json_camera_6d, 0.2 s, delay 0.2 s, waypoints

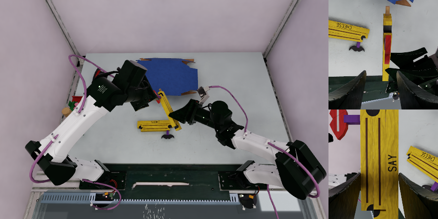R 44 18 843, -85 -37 37, 38 3 92, 55. L -51 -36 773, 32 -11 94, 82 -47 -33, 47. Camera 941, -3 -49 -87
{"right": {"position": [0.044, 0.018, 0.843], "rotation": [0.351, -0.929, -0.116, 0.383, 0.030, 0.923], "gripper": 0.055}, "left": {"position": [-0.051, -0.036, 0.773], "rotation": [-0.481, -0.874, 0.062, 0.815, -0.472, -0.335], "gripper": 0.047}}

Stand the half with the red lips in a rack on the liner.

{"right": {"position": [0.043, 0.015, 0.837], "rotation": [0.348, -0.929, -0.125, 0.367, 0.013, 0.930], "gripper": 0.014}, "left": {"position": [-0.051, -0.037, 0.771], "rotation": [-0.479, -0.876, 0.060, 0.813, -0.469, -0.344], "gripper": 0.046}}
